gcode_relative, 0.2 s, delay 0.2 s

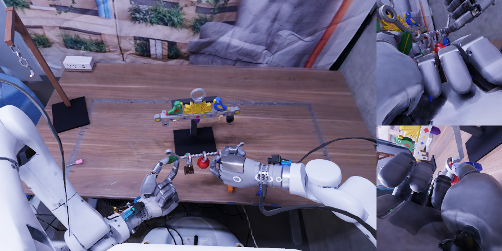R 391 -67 210, 84 28 -46, 21 -96 -20, 1, tips -41 -160 232, -42 -168 234, -19 -135 143, 4 -133 146, 21 -137 140. L 364 81 222, 58 -46 67, 15 -75 -65, 22, tips -78 151 215, -80 184 217, -35 141 113, -14 141 110, 7 145 107. Camera 30 10 881, 58 4 -81, 6 -100 0

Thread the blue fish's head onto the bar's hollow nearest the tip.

T1 G91 G1 X0.0 Y0.0 Z-0.2 A-0.1 B0.0 C0.2 S0.0
T2 G91 G1 X0.0 Y0.0 Z0.0 A0.0 B0.0 C0.0 S0.0
